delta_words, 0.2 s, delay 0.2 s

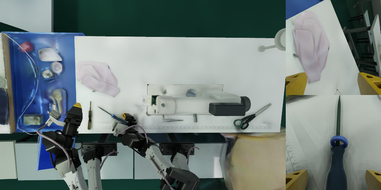R -101 990 -275, -62 67 41, 49 -7 87, 69. L -277 807 -160, 13 56 82, 40 -79 47, 59. Camera 1010, 3 99 -13, 100 -3 0

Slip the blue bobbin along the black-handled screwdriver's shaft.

R right 2 up 19 near 1 tipaway 0 open 1 L right 0 tipaway 0 open 1
